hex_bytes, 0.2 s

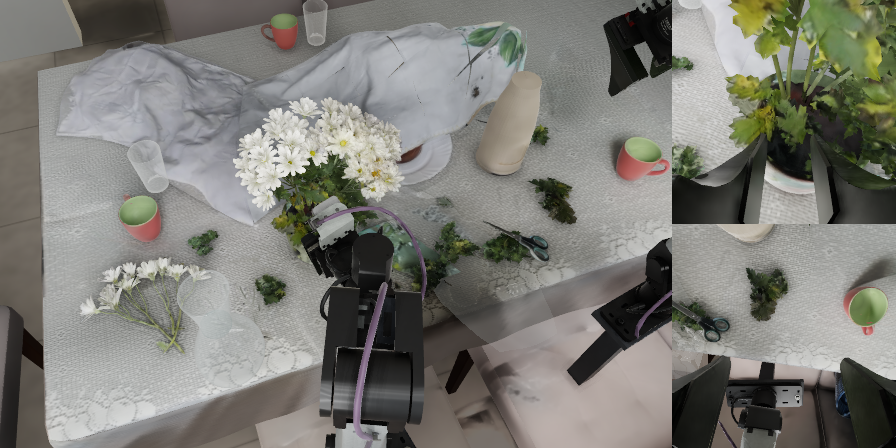R 491 558 709, -21 89 42, 88 -2 47, 87. L -30 749 532, -52 10 85, 83 -19 53, 34. Camera 867, 0 81 59, 100 0 0

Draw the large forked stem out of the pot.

8008008008008008000007FA8008038088037FC9EE
